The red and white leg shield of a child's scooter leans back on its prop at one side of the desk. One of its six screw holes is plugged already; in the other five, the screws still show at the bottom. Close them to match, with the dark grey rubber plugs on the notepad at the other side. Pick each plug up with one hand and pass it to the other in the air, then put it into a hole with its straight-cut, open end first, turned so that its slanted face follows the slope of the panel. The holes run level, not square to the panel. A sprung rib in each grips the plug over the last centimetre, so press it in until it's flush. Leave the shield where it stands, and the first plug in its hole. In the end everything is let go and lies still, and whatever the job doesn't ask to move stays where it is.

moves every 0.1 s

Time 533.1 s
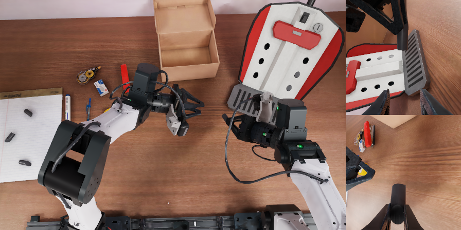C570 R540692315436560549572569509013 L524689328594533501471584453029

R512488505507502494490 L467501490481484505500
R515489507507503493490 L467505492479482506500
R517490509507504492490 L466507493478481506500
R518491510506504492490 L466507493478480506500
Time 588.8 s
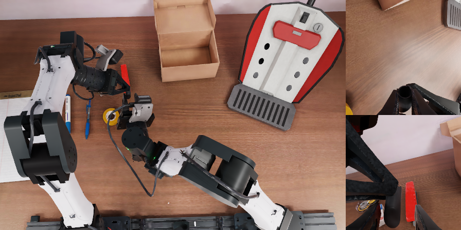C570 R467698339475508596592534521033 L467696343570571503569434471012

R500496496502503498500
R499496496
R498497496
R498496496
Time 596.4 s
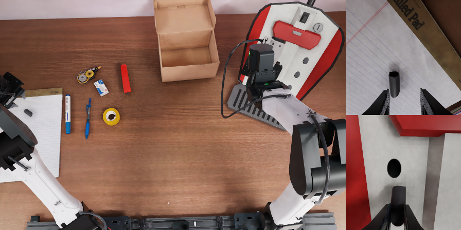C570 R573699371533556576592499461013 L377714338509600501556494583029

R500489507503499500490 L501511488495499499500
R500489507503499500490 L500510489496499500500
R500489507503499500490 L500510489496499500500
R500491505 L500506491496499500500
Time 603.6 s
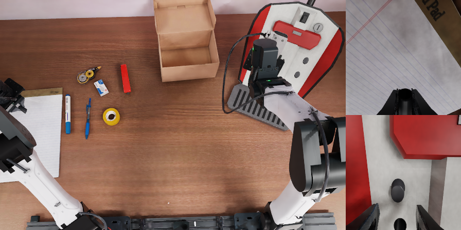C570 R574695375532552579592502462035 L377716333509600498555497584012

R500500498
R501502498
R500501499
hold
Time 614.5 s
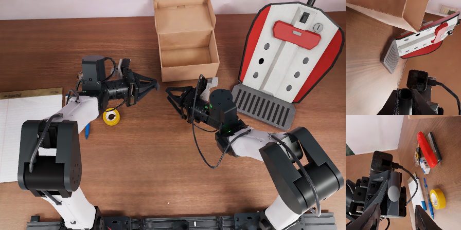C570 R495691337419522554514597481033 L490696346592527528517407533012

R500496500
hold
hold
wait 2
R497501501
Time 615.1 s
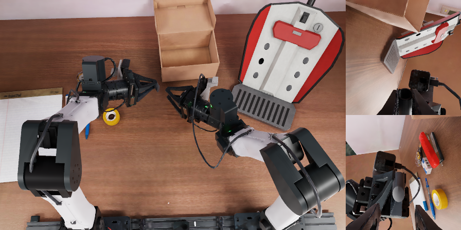C570 R495690337419521555513597481033 L490697346592527528517407533012

R494501504500500501500
R492503505499500502500
R491507506
R492515506496501500500
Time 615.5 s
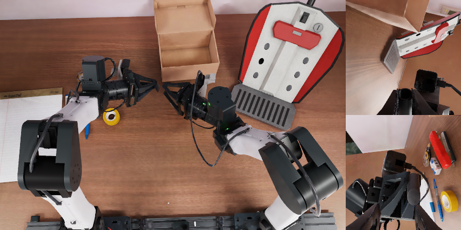C570 R493686339418517555510598484033 L490697346592527528517407533012

R493518506496501499500
R493517506496501499500
R495515505497501499500
R495515505497501498500
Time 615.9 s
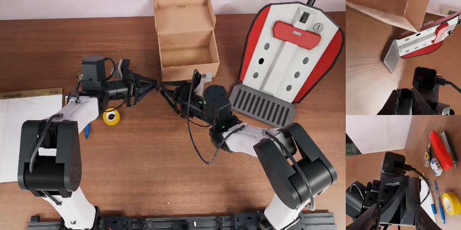C570 R491687340418517555509598483033 L490697346592527528517407533012

R494516505497501498500
R496517504497500498500
R498518502496500498500
R500518501496501498500
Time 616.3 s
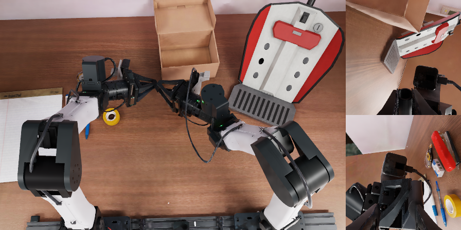C570 R489687341418517555509598483033 L490697346592527528517407533012

R500517501497501498500
R500517501497500498500
R500517501497500498500
R500515500497500498500
R500511499 L502497499
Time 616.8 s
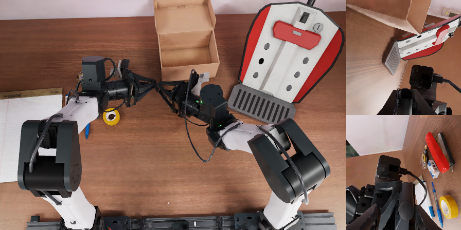C570 R489690341419519555510598481033 L490697347592528529518407533012

R500505499 L502497499
L502498499
L501498500
hold
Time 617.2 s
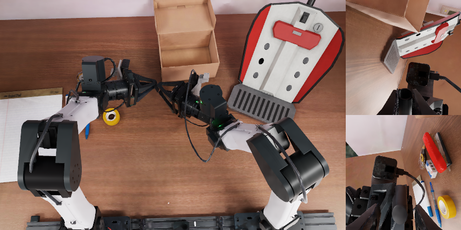C570 R489691341419520555511598481033 L490697346592527528517407533012

hold
hold
R500500499500500500474
R500500499500500500474
R501500499500500500488
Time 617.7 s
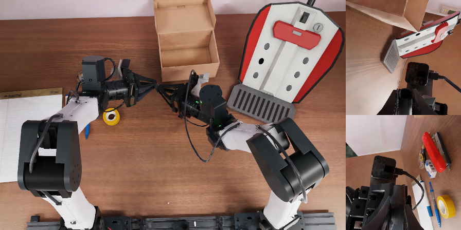C570 R489691341419520555511597480013 L490696346592527528517407533012

R500499500500500500495
R500499500500500500495
R500499500500500500495
hold
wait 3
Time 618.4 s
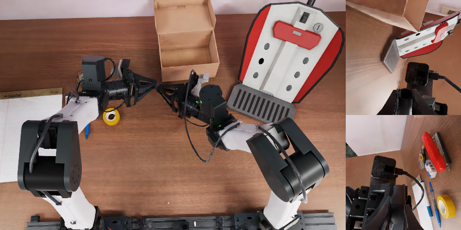C570 R489691341419520555511597480013 L490696346592527528517407533012

L500500501500500500523
L500500501500500500523
L500500501500500500513
hold
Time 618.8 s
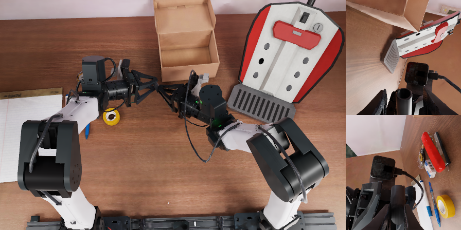C570 R489692341419520555511597480013 L490696346592527528517407533034

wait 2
R503498498 L494498499
R506497496 L489496497
R514496491 L479491495
R521494486 L471485494504500500500
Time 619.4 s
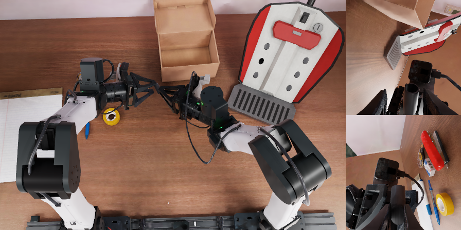C570 R491691339419521555511597480013 L488697343592529526518409539034

R530494488501503492490 L466483486506500500540
R536495493502505485490 L468484478508501499540
R527492498506504488490 L479488482509502499538
R528492503509504486490 L484496474507502499520
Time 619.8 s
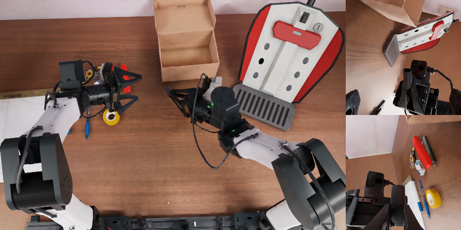C570 R499689336423530556521595478013 L478691339592528529517408534088

R535503504506506480490 L486504462503502499509
R531502505505506484490 L488506467
R532494509509506483490 L488504472503501499500
R536498510507507479490 L488504471
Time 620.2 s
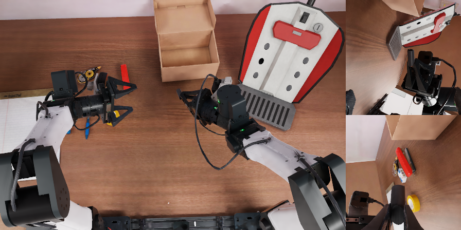C570 R508693335433545559538589475013 L475690330592528528517408535093

R542497513508508476490 L490506476
R542488519511509475490 L494504486504501499500
R543486521512508475490 L498505492503501499500
R544488521512508474490 L499506492
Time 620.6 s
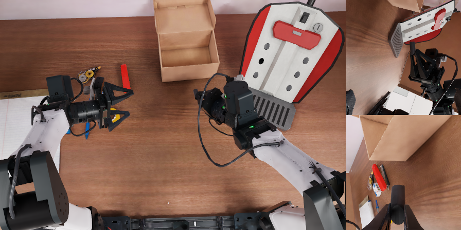C570 R520694337450558564557578474013 L473690327592528528519407531093

R546491521510509473490 L499507492
R545492520509509472490 L499506492
R546492521509509472490 L498504495
R547492521509509472490 L499502498
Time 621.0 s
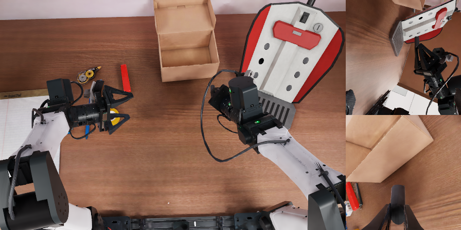C570 R532696341471565570574562473013 L473691326592527528517407532093

R548493521508509472490
R548495520507510472490
R548498520506510471490
R548502519504510471490
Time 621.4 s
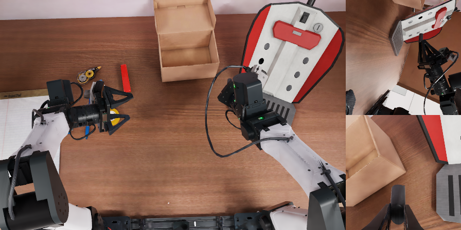C570 R544695346494565576585543470013 L473692325592526528517407532093

R548505520503510470490
R548503522504510470490
R547503523504511470490
R546505522503511470490
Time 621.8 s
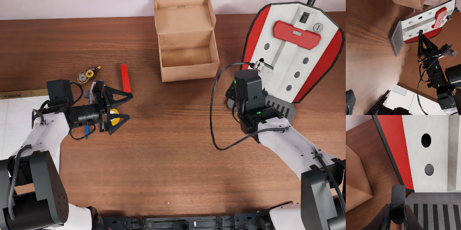C570 R556698352517560578591520464013 L473692325592526528517407532093

R535503516501508478490
R530505516500506484490
R526503518501505489490
R524506519501504491490
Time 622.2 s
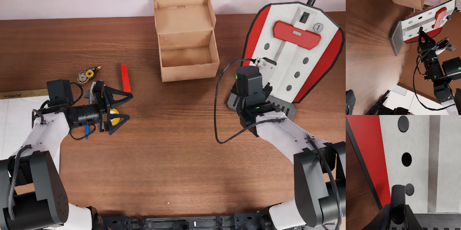C570 R564701356530556577591507460013 L473692325592526528517407532093

R519506514500503493490
R515505513500503495490
R512504514501502496490
R511504514501502497490
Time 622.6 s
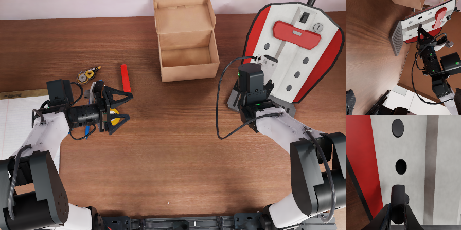C570 R567703360532555577591504459013 L473692325592526528517407532093

R511505512500502498490
R510503510
R509503510
R508503511
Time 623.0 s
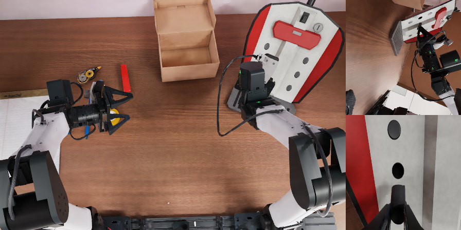C570 R569704361534554577591503458013 L473692325592526528517407532093

R508505512
R507504510
R506503508
R504502507
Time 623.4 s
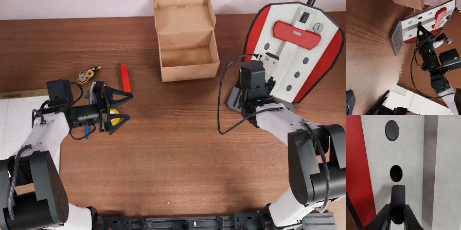C570 R569704363534554577591502458013 L473692325592526528517407532093

R504502507
R504502507
R504502506
R503502504
R502501502
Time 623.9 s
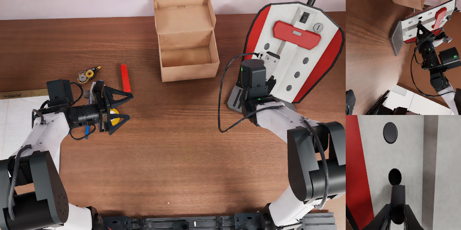C570 R570705364535554577591502458013 L473692325592526528517407532093

hold
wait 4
R500501502
R500502504
R500502505500499501490
